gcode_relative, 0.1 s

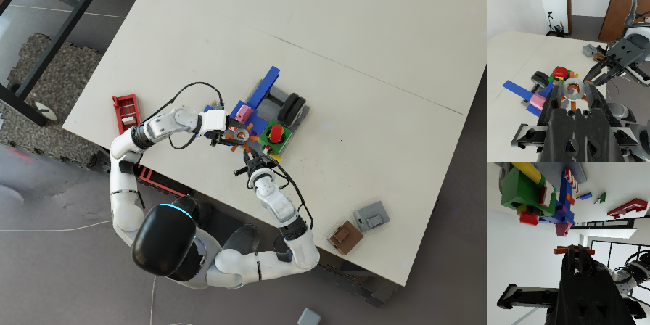R 312 -55 237, 60 60 -53, -74 67 -9, 9. L 337 -26 272, 28 -87 -40, -95 -31 -1, 39. Camera 27 -169 1398, 21 9 -97, 41 -91 0

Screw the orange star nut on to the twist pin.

T1 G91 G1 X0.0 Y0.0 Z0.0 A0.0 B0.0 C0.0 S0.0
T2 G91 G1 X-0.4 Y-0.2 Z-2.2 A0.0 B0.0 C0.0 S0.0
